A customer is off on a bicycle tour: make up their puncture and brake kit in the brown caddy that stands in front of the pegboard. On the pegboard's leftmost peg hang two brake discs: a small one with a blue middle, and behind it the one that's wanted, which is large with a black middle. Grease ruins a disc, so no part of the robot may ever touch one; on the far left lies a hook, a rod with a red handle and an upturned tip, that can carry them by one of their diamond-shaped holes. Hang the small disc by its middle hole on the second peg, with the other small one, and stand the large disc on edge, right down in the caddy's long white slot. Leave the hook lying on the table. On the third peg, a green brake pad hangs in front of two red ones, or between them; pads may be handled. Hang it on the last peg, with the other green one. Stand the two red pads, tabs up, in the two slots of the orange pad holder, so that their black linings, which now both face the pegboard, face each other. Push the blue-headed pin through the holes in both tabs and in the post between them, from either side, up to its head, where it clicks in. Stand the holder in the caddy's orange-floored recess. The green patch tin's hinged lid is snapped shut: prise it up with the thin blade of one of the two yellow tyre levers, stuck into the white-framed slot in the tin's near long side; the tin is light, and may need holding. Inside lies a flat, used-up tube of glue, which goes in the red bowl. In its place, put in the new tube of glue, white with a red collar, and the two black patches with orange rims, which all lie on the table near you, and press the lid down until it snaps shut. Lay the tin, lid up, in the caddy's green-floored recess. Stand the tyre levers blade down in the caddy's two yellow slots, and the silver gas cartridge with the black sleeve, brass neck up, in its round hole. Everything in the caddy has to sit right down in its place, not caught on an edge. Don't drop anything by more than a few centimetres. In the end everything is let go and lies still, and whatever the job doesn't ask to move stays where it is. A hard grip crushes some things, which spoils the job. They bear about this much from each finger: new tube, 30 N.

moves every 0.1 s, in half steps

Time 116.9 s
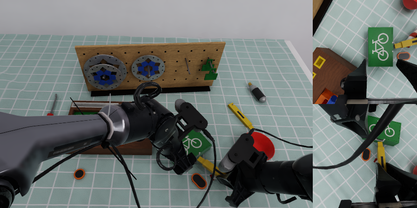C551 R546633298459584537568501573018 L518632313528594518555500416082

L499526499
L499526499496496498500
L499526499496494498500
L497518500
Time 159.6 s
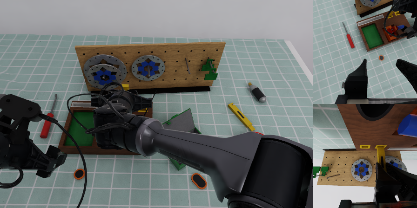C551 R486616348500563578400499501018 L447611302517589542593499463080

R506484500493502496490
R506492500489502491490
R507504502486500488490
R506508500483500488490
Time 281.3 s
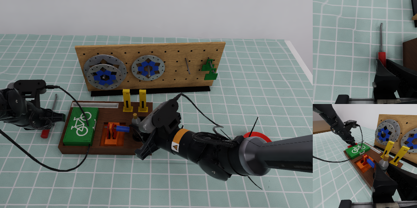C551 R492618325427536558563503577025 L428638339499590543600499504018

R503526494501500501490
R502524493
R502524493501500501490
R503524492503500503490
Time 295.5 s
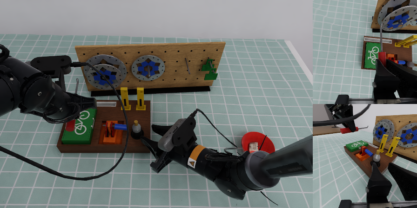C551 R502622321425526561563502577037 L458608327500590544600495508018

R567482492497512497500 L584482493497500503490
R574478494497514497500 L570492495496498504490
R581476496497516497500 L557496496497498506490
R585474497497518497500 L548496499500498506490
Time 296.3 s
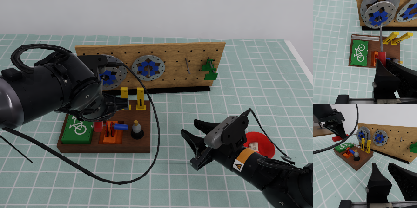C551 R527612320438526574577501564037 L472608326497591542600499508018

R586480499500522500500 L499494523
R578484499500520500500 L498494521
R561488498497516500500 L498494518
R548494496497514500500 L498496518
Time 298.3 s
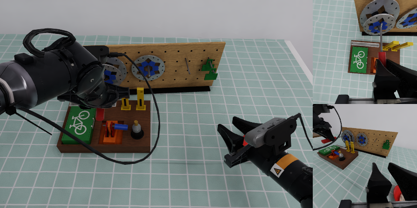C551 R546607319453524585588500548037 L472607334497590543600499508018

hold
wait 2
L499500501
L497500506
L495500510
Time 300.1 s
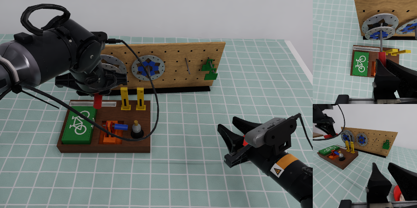C551 R546607319453524585588500548037 L470603339496591540600501509018

L500462500
L503474503506502497490
L504486507506502497490
L504492507506502497490
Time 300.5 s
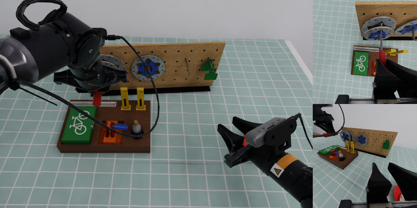C551 R546607319453524585588500548037 L470601339496591540600501508018

L504492507506502497490
L504490507506502497490
L505492506
L505492506
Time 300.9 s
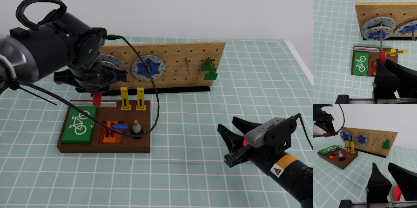C551 R546607319453524585588500548037 L470601339496591541600500508018

L505492506
L504492504
L501494501
L500494500
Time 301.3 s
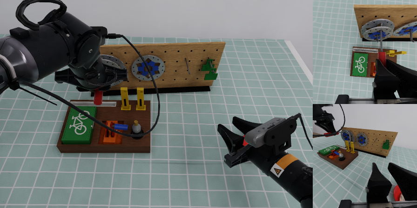C551 R546607319453524585588500548037 L471601340497591542600499508018

L500496500
hold
hold
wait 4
L500500489
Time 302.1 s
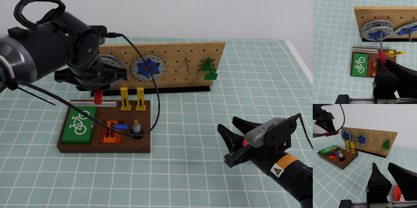C551 R546607319453524585588500548037 L471600340498590543600499508018

L502500482501500501490
L502502473
L507502469
L507500466
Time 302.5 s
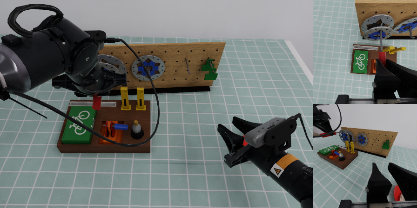C551 R546607319453524585588500548037 L471601336497590543600500508018

L507500466
L507502466499500501490
L510504466
L529506481497502503490
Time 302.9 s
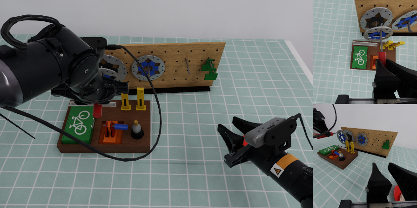C551 R546607319453524585588500548037 L472601330498590543600499507018

L548506493
L564504504498504504490
L572506507498504504490
L575506507498506504490
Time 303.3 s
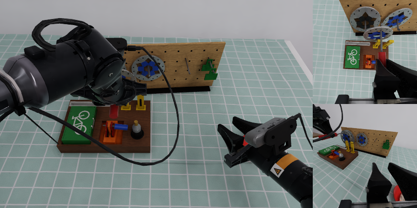C551 R546607319453524585588500548037 L483600331499590543600499504018

L573508505496504504490
L572506507496504504490
L572506507498504504490
L564508504
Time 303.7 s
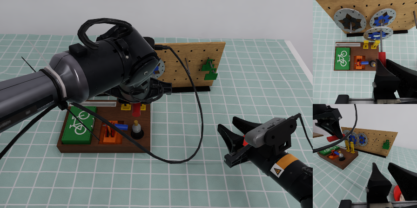C551 R546607319453524585588500548037 L495600332501590543600499500018

L555508503498502504490
L529510508496500504490
L509510513494500503490
L496510520494500503490
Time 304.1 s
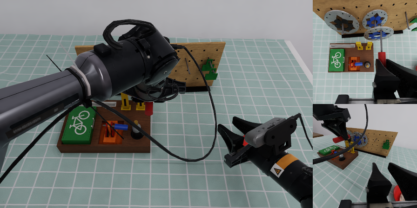C551 R546607319453524585588500548037 L501600333501590543600499499018

L493510525494500503490
L492510529496498504490
L492510529496498504490
L493510528
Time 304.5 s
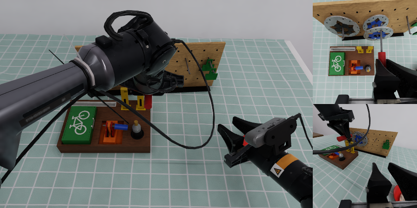C551 R546607319453524585588500548037 L500601338501590543600499499018

L495510530
L496510525
L495510521
L498510513497500503490
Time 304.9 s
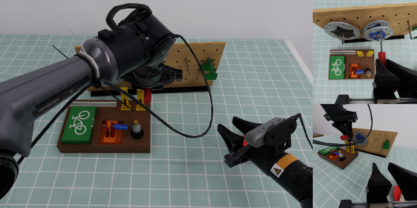C551 R546607319453524585588500548037 L500601343501591543600499499018

L500510506500500500490
L501518501
L501524501
L500522500
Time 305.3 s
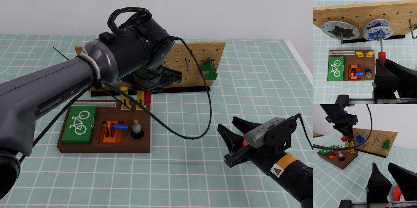C551 R546607319453524585588500548037 L500603343502591542600499498018

L500520500
L500520500
L499518501
L499516499
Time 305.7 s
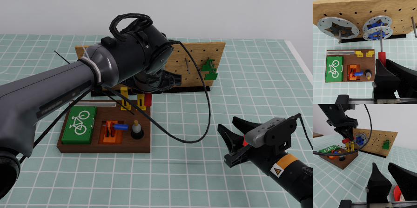C551 R546607319453524585588500548037 L500605343502590543600498499018

L497516497
L497514497
L499508496
L500504497
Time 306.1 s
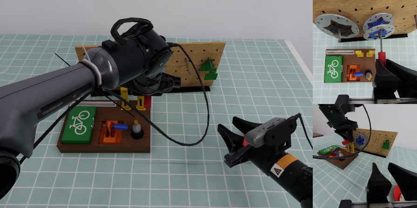C551 R546607319453524585588500548037 L500606343502591542600498499018

hold
hold
hold
hold
hold
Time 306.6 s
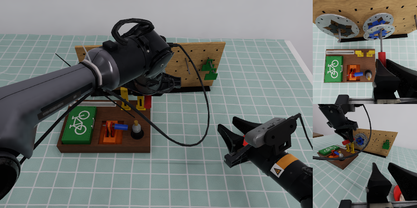C551 R546607319453524585588500548037 L500606342502590543600499499018

hold
hold
L497502500
L499502499
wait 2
L497502497
L500502494
L502502493
L502500490
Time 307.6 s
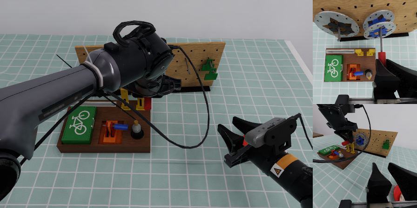C551 R546607319453524585588500548037 L500607341501591542600500499018

L503498489
L503496489
L505494487
L503494486
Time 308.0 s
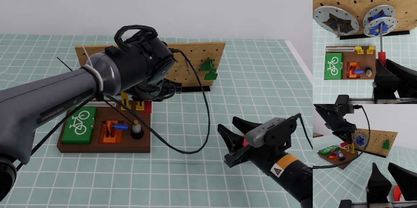C551 R546607319453524585588500548037 L500608339500591541600500499018

L503494489
L503494492
L504494496
L506494500
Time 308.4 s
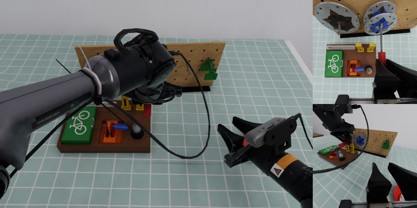C551 R546607319453524585588500548037 L500608337499591541600501500018

L506492503
L506492503
L506492503
L506492503
L504494502
L503496503
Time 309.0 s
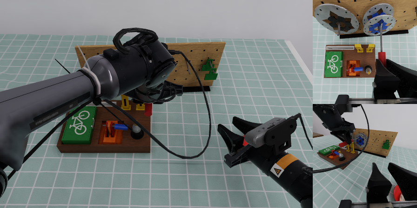C551 R546607319453524585588500548037 L501607337501591542600500499018

hold
hold
hold
L502500490
L502498479
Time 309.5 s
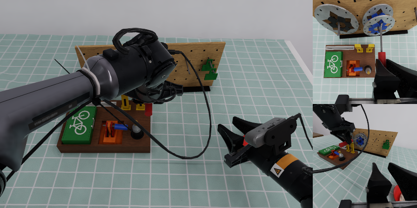C551 R546607319453524585588500548037 L501607337501591543600499499018

L487498471
L470498471
L443500480500496500490
L423500490499494501490
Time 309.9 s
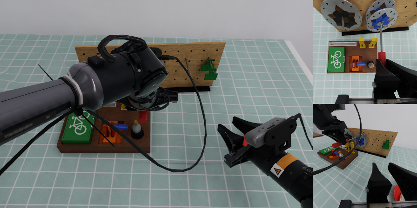C551 R546607319453524585588500548037 L496606332501590543600499499018

L421500500499492501490
L415502503499492501490
L416502501500492500490
L418504500499492499490
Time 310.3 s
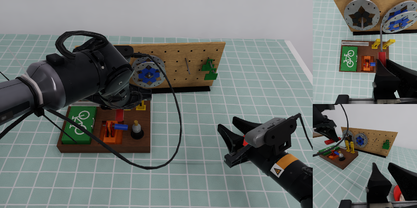C551 R546607319453524585588500548037 L482606332498590543600500505018

L425504502499492499490
L436504502499494499490
L456504503
L477504508
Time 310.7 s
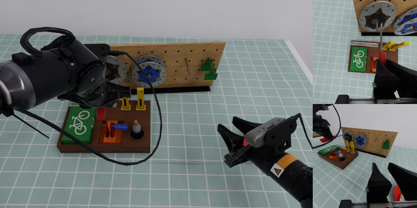C551 R546607319453524585588500548037 L472606333497590543600500508018

L490504512
L495506518
L498506524
L499508523
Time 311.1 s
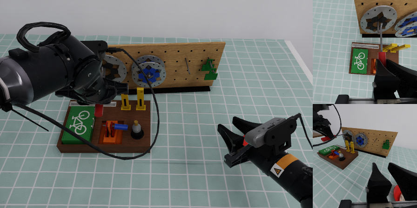C551 R546607319453524585588500548037 L471605335497590544600499508018

L501510521
L499510520
L499510523
L499510517
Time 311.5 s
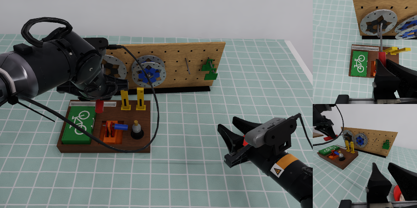C551 R546607319453524585588500548037 L471605338497590544600499508018

L499510517
L499510517
L499510514
L498510510
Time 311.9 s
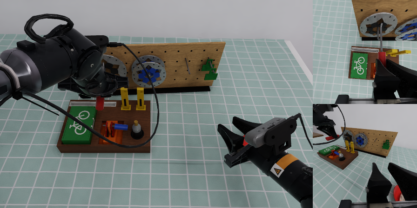C551 R546607319453524585588500548037 L471606340498590544600499507018

L500510506
L498508504
L500510503
L498510504
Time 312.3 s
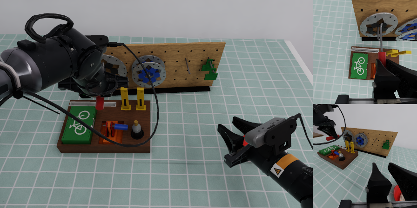C551 R546607319453524585588500548037 L471606340498590543600499508018

L500508503
L500504503
hold
hold
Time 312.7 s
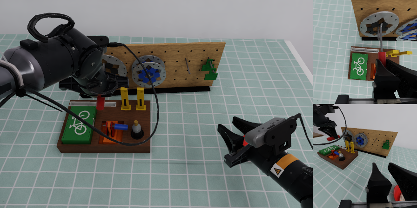C551 R546607319453524585588500548037 L471607341498590543600499508018

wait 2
L497502500
L496502501499498501490
L496500507
L497498511
L497496514
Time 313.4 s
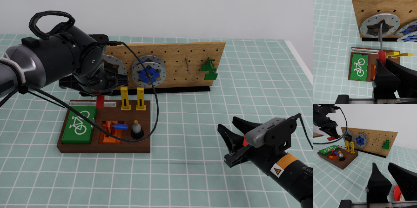C551 R546607319453524585588500548037 L470606342497590543600499508018

L497496514
L495496513
L497496511
L498492510
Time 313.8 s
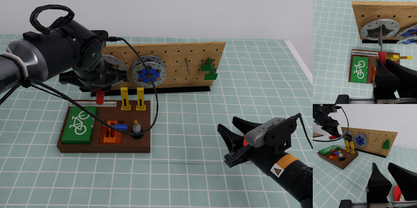C551 R546607319453524585588500548037 L470606345497590543600499509018

L498490507
L497476503
L497466500501500499490
L497462497
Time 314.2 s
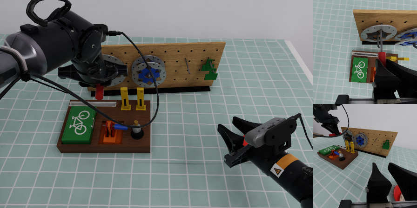C551 R546607319453524585588500548037 L470603346497591542600499508018

L499462496
L500460497
L500460500
L500474500
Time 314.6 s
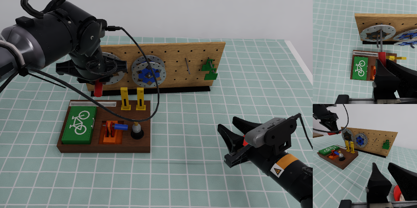C551 R546607319453524585588500548037 L470600345497591541600499509018

L501486501
L501492504503502500490
L501492504
L503490503
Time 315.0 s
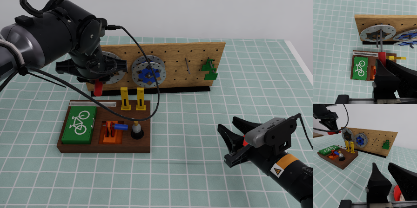C551 R546607319453524585588500548037 L470600345497591541600499508018

L501492501
L501492501
L501492501
L501492501
L501492501
L501492501
L500494503
L500494503
L500494503
L501494501
L500496500
hold
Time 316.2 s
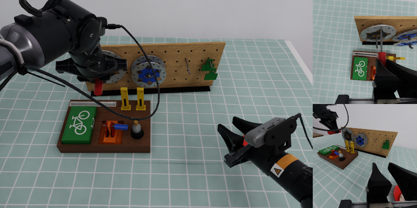C551 R546607319453524585588500548037 L470599346497591541600499508018

hold
hold
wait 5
L502502490
L502504482501500501490
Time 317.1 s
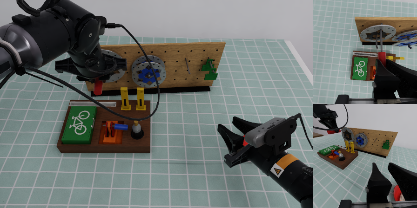C551 R546607319453524585588500548037 L470599345498591542600499508018

L502502473
L507502469
L508502465
L508502465
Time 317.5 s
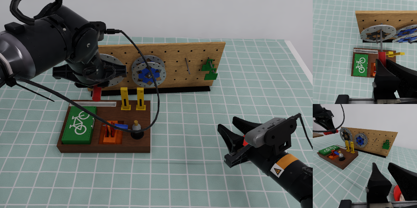C551 R546607319453524585588500548037 L470599340497590543600500508018

L507502463
L505504465
L505504465
L505504465
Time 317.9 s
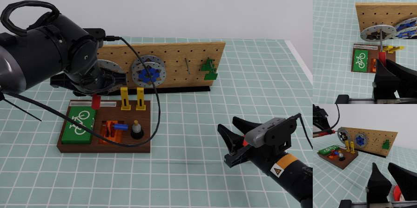C551 R546607319453524585588500548037 L471599334497590543600500508018

L503504465
L500504467500502500490
L485504475499504499490
L472504485496506498490
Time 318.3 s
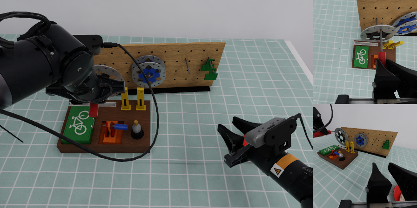C551 R546607319453524585588500548037 L470599330498590543600499506018

L464504490496508498490
L461506493497506500490
L465508495497506500490
L480506496
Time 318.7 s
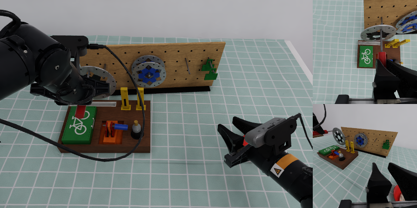C551 R546607319453524585588500548037 L463599329499590543600500503018

L486508497
L486510497
L486512497499502499490
L486512497
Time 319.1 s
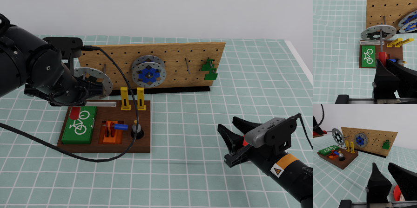C551 R546607319453524585588500548037 L461600328500591542600500501018

L490514498
L493518498
L497516497
L500512497
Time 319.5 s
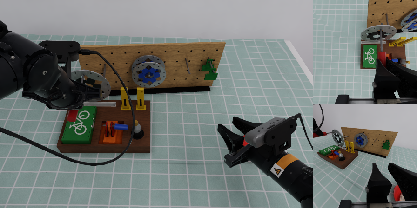C551 R546607319453524585588500548037 L459602328500591542600500501018

L501506499
L501504499
L501504499
L501504499
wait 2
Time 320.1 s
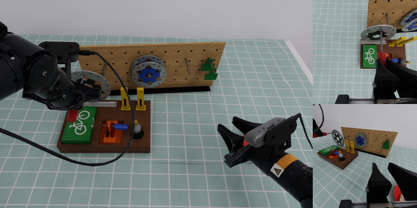C551 R546607319453524585588500548037 L459602328500591542600499501018

hold
hold
hold
L500508500
L503514500500502503490
